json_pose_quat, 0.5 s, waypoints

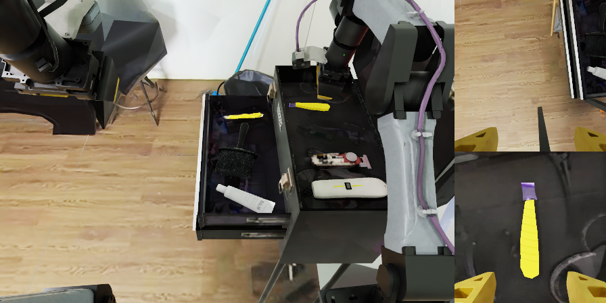R 498 -251 66, 3 16 -99, 97 -24 -1, 49. L 269 214 287, 43 -6 -90, -20 -98 -3, 52. Camera -79 45 563, 62 -6 -78, -10 -100 0
{"right": {"position": [0.498, -0.251, 0.066], "rotation": [0.053, -0.786, -0.613, -0.063], "gripper": 0.049}, "left": {"position": [0.269, 0.214, 0.287], "rotation": [0.009, 0.969, -0.100, 0.225], "gripper": 0.052}}

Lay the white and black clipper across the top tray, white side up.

{"right": {"position": [0.497, -0.251, 0.065], "rotation": [0.055, -0.786, -0.613, -0.061]}, "left": {"position": [0.275, 0.256, 0.300], "rotation": [0.004, 0.974, -0.030, 0.224]}}
